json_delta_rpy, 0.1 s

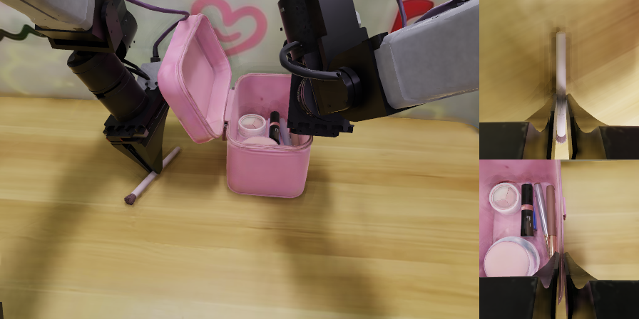R 385 -78 106, 82 -3 -57, -4 -100 0, 5. L 371 156 18, 14 -40 -91, -35 -87 33, 9. Camera -92 -4 458, 74 4 -67, 7 -100 1

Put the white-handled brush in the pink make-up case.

{"right": {"grip": 0.00}, "left": {"position": {"x": 0.3, "y": 1.3, "z": 3.7}, "rotation": {"roll": -0.1, "pitch": 0.0, "yaw": 0.2}, "grip": 0.00}}
